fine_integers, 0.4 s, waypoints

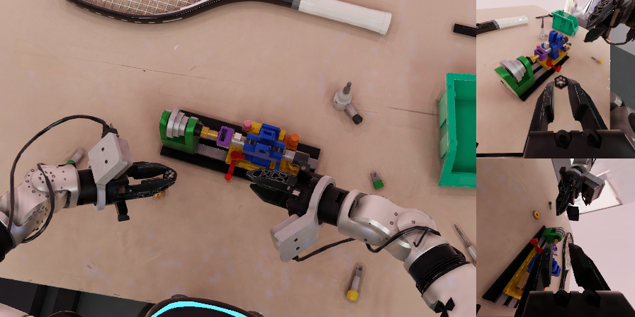R 278 -1 139, 17 92 -35, 35 27 90, 24. L 266 129 108, 42 -83 -37, -82 -52 25, 19. Camera 81 -19 936, 27 6 -96, 22 -98 0
27824,-113,13898,-6052,-24513,-17531,2428,26618,12929,10778,19552,-8683,11225,1878

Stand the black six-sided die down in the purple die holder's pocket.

26670,321,14010,-4003,-25309,-18499,2316,26855,8880,12191,18149,-9714,10440,0
